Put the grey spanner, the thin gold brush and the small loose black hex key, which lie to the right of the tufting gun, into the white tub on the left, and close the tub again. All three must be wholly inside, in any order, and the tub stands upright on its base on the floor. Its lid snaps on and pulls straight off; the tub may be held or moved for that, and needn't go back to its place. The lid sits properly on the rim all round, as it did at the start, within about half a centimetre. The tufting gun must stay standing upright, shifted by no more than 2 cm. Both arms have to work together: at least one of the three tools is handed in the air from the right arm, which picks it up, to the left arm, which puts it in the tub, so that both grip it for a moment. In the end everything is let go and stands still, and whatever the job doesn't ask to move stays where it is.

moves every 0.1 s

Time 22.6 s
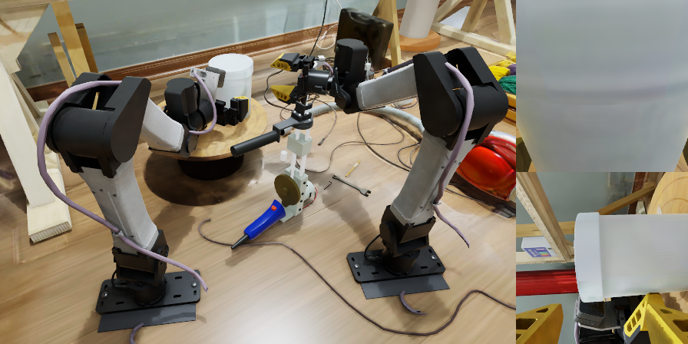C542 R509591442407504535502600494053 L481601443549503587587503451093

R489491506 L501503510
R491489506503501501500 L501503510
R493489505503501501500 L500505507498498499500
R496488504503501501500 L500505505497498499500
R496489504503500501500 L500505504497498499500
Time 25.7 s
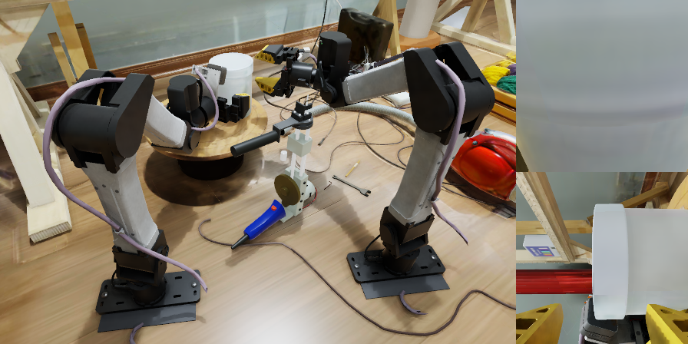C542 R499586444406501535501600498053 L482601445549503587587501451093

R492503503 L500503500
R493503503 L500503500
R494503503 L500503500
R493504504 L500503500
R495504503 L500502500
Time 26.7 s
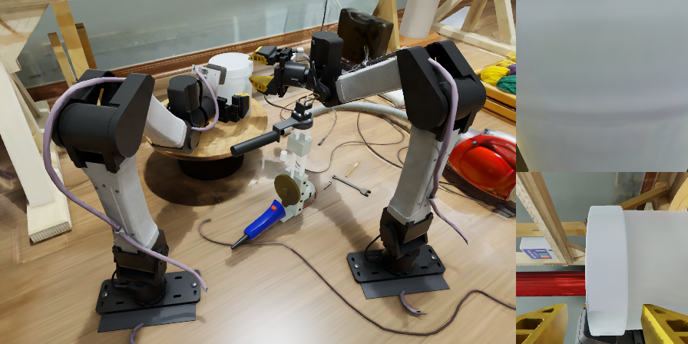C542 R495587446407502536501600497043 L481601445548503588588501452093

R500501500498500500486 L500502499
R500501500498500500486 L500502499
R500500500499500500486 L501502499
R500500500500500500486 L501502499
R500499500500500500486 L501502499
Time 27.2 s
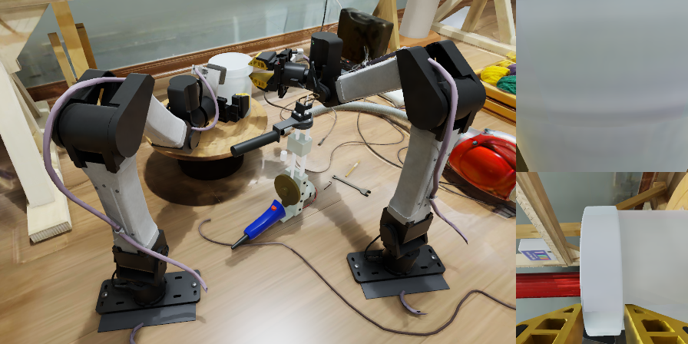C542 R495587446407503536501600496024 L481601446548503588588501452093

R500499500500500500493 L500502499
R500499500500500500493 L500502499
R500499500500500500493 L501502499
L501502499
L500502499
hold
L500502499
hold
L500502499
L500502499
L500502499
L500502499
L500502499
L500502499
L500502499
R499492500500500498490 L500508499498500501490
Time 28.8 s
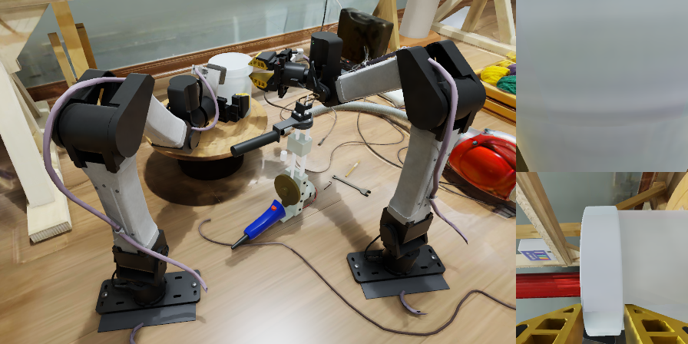C542 R495587446407503536502600495024 L481601446548503588588501452093

R499486500499500496490 L500514499497500502490
R499476500499500496490 L501521499496500503490
R500469499500501496490 L501528499494501505490
R500461497 L501534498493501507490
R500454496503501500490 L502540497492502509490
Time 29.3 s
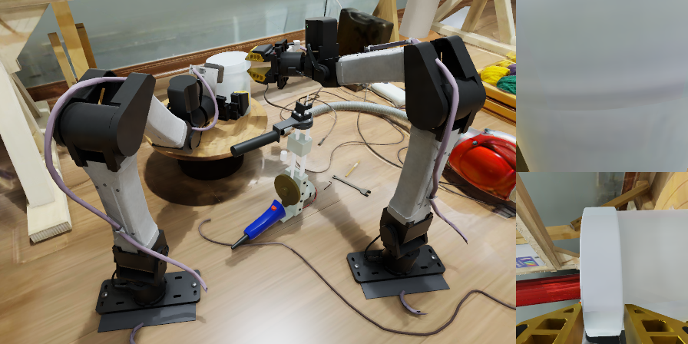C542 R494585447408516535512599488024 L481600446546502589589496454092

R500448496505501504490 L502536496493502510490
R501442496508500508490 L502532496495502510490
R501444495509500512490 L502524496497502509490
R501445495510500514490 L502518496498502509490
R501446495511500515490 L502514496499502508490
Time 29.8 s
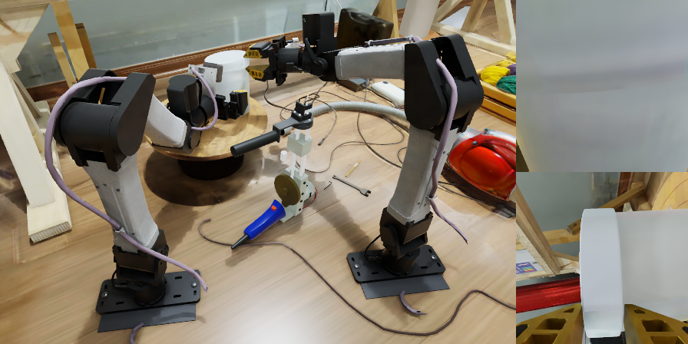C542 R493584448408517535512598485024 L480600447545501589589496455092

R503447493511500513490 L505514496499503508490
R505449491511499511490 L507515495498504507490
R505449491511499510490 L507513494498504507490
R505450491511499510490 L507512494498504507490
R505450492512500510490 L507510493499504506490
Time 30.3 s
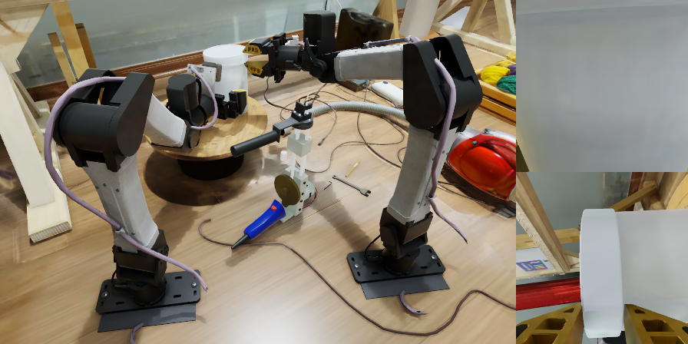C542 R493576448407507536504600491024 L479600447544502590590498456092

R505457492510500507490 L508506493500505506490
R503496496 L507502495500504502490
R497529506493500495490 L507501495499504501490
R495538509492500494490 L506501495499504500490
R496532508494500495490 L506501495499503500490
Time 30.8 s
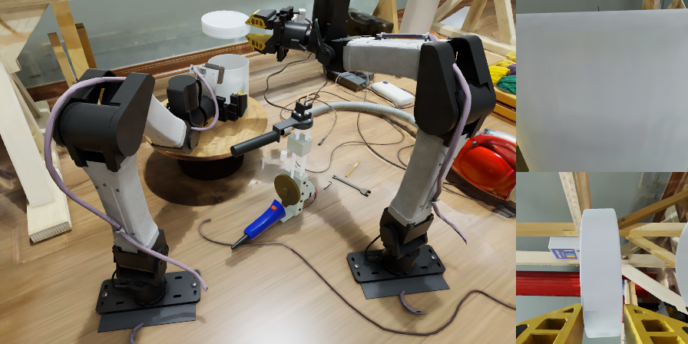C542 R494563446407498537498600500024 L480601447545503589589502455092

R498525505496500496490 L506501495499503500490
R499514502 L506501495499503500490
R500506501 L506501496499503500490
L506501496499503500490
L506500496499503499490
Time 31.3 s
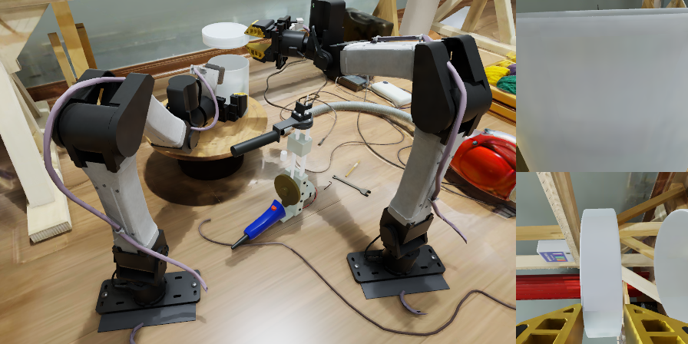C542 R493569447407503537501600496024 L480601446545503589589502455092

L506500497500503499490
L505501497500503499490
L505501497
L505501497
L505500498
L505500498
L505500498
L505500498
L505500498
L505500498
L505501498
R511500497 L502496495
R521501494500502501490 L500492492
R530498491 L494489487500501499490
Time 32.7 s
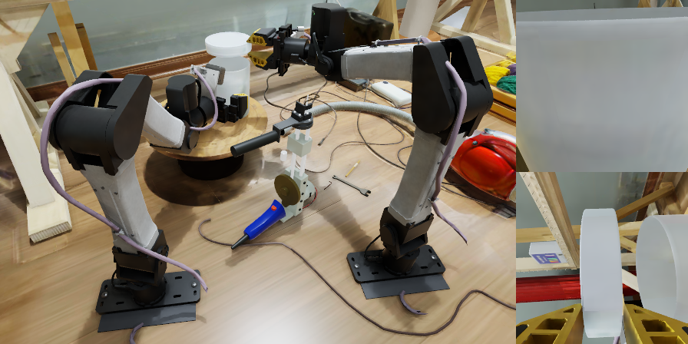C542 R496575447407506537504600492024 L480601444547505588588502453092

R536486488503503502490 L488487484
R536478485505503503490 L479486479502497499490
R535480483505502503490 L473485476503495499490
R530495485504501502490 L467485475503492499490
R526508487503501502490 L464483477504491499490
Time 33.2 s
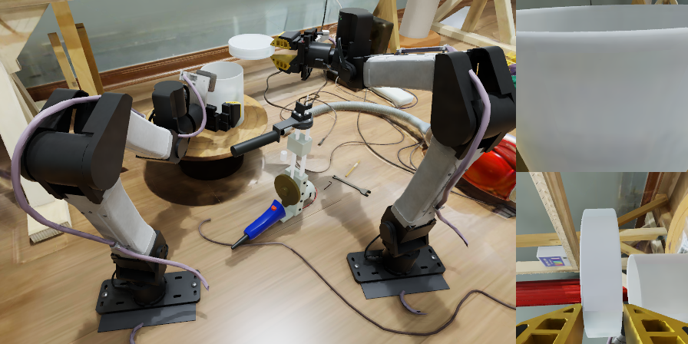C542 R510576444409504542502600494024 L475601433548508587588500452092

R516521490 L468483482505491499490
R508528492 L471482487505492499490
R504530494 L474482490505492499490
R503520497 L479482496506493499490
R502526499498500499490 L483483500506493500490
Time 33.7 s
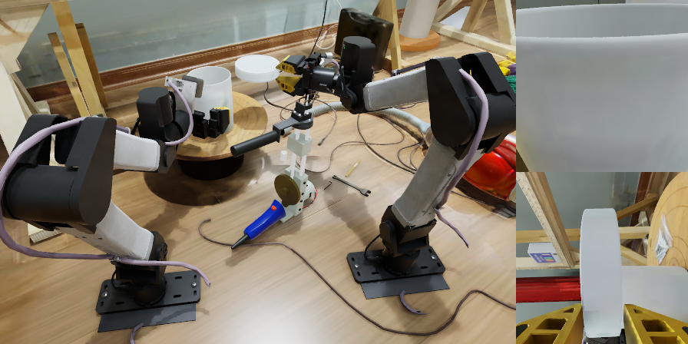C542 R512588441409503541501600495024 L470601426545508589589499455092

R502530500 L486483503506494500490
R502537501 L486483504506494500490
R502529501 L486483504506494500490
R502529501 L486483504506494500490
R502526501 L488484504505494500490
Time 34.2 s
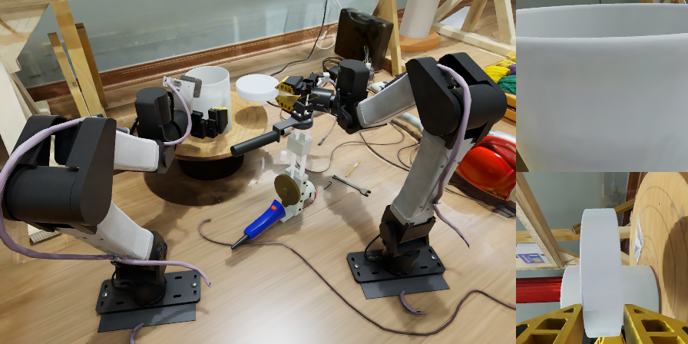C542 R512600441409504541502600495024 L469601426545508589589499455092

R502532501 L491484503505495500490
R502524501 L494485502505496500490
R502518501 L496485502505498500490
R502512501 L499486501505499500490
R502514501 L501487500505500500490
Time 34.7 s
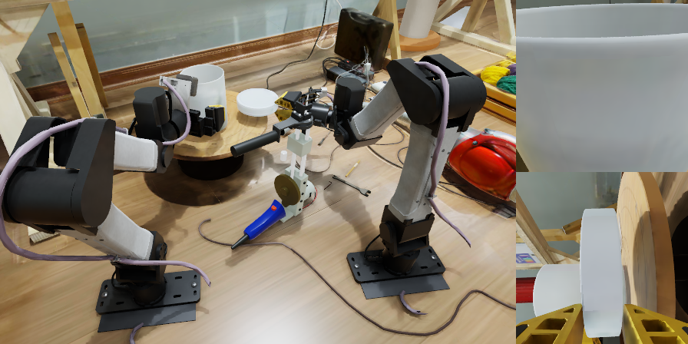C542 R512612440409504541502600495024 L466599427540507591592499460092

R502514501 L502488500504501500490
R502510501 L503492500
R502507501 L503495501
R502506501 L502495501
R502506501 L502495501
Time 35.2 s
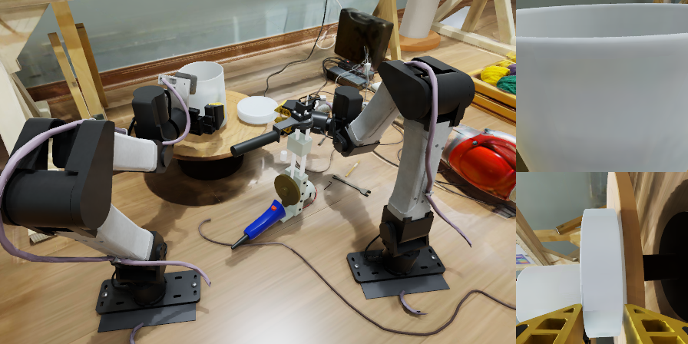C542 R512617440409504541502600494024 L466598427540505592592500460092

R502506501 L502496501
R502507501 L502496501
R502504501 L502496501
R502503501 L501497501
R502502501
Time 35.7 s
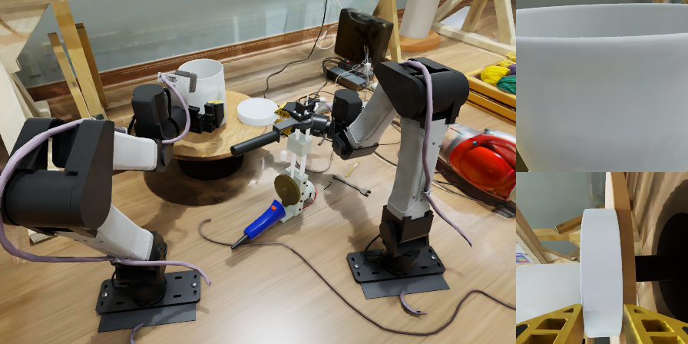C542 R512618440409503541501600496024 L466597427540504592592500460092

R502502501500500499517
R502502501500500499517 L501501500
R502502501500501499511 L501501500
R502501501
hold
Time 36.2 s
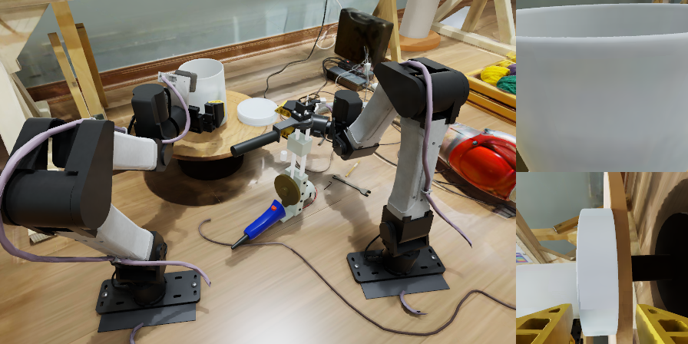C542 R513619440409504541502600495039 L466597427540504591592500460092

R501499502
hold
R500498501
R500498501
R500498501
R500498501
R500498500
R500498500
R500498500
R500498500
R500498500
R500498500
hold
R500498500
R506498497
R513498495
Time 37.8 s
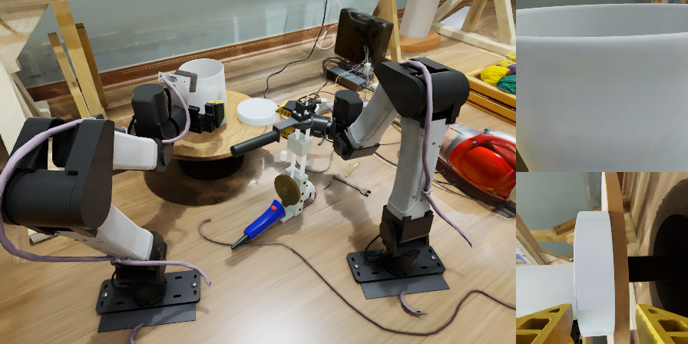C542 R514619441409505542503600495040 L466597427540504591591500459092

R524498489
R531497483
R531499483498497496500
R528501485494496491500
R525501488494496486500
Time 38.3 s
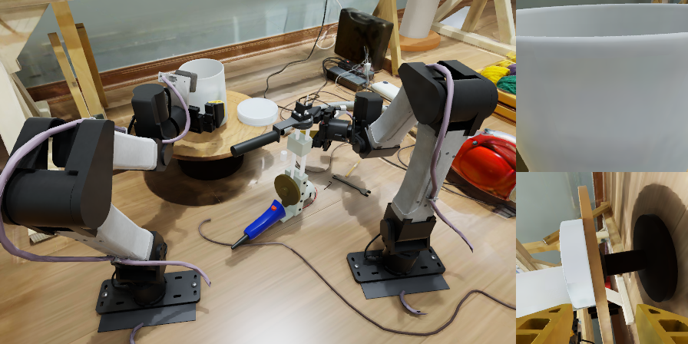C542 R528624436412518543509597478040 L466597427540504591591500459092

R523497493497496483500
R522491502502495481494
R522488507505495480494
R523491509505495480495
R525495510504496479500
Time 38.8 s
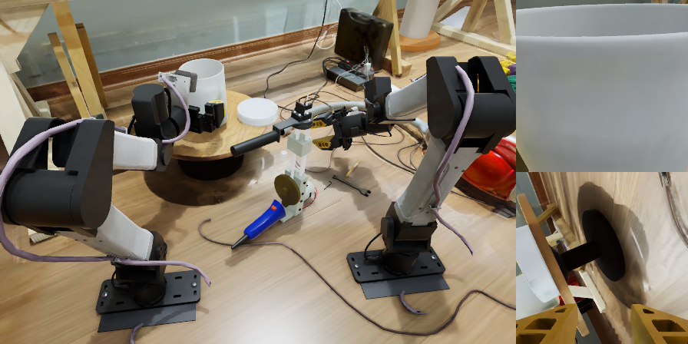C542 R539627431418548532533585458033 L466597427540504591591500459092

R526498512502497478500
R527503513499497477500
R528509513496498476500
R530512512494498476500
R531512511493498476494
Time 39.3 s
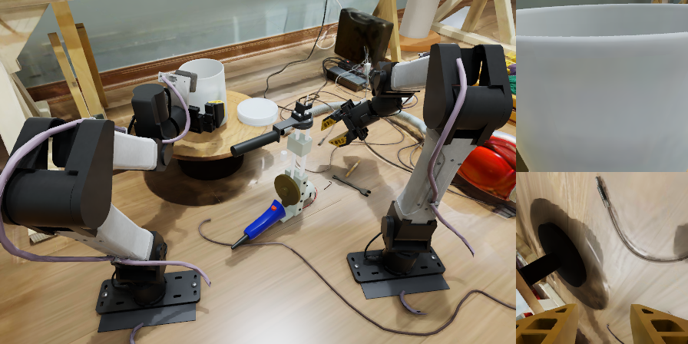C542 R550628431434572521555566449031 L466597427540504591591500459092

R532512511492499476494
R532513510491499475500
R533513510490500475500
R533514509489500475500
R533514508489500475500
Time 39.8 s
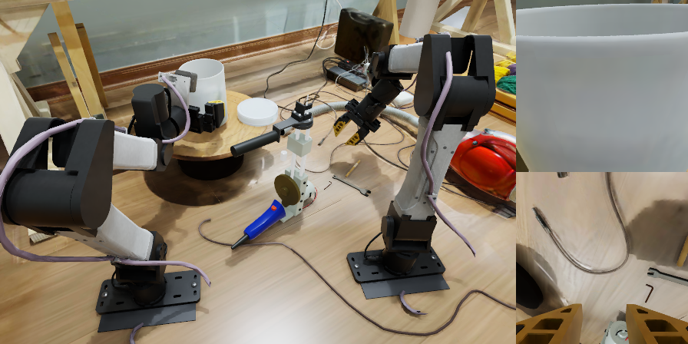C542 R561631431455589507570540441027 L466597427540504591591500459092

R534514507488500475500
R534514506487500475500
R531515506488500476500
R527515506489501478500
R520511505492501483500
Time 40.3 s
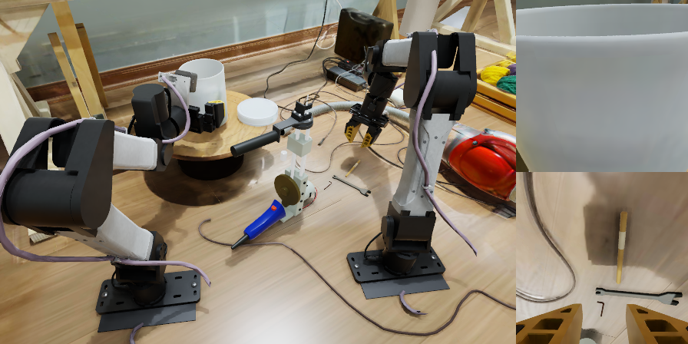C542 R574635431483598488578506437027 L466597427540504591591500459092

R512511505496501489500
R506511504498501493500
R502512504499501496500
R501514502498501497500
R500516501498502498500
